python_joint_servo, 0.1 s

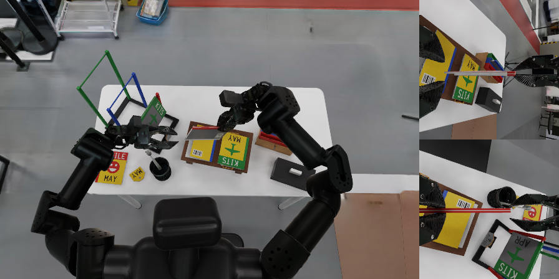R joints -78 -44 64 -95 -20 36 81, 494 -97 310, -10 53 -84, 98 19 0, 7. L joints -26 46 -22 -111 29 33 -58, 464 80 255, 17 -88 -45, -98 -19 1, 29. Camera 35 -48 1315, 37 -1 -93, 2 -100 2
right.servo_j([-1.354, -0.767, 1.120, -1.651, -0.348, 0.633, 1.418])
right.gripper.move(0.007)
left.servo_j([-0.453, 0.803, -0.383, -1.931, 0.504, 0.581, -1.008])
left.gripper.move(0.029)

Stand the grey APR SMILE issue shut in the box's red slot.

right.gripper.move(0.000)
left.servo_j([-0.446, 0.808, -0.375, -1.932, 0.506, 0.573, -1.008])
left.gripper.move(0.030)
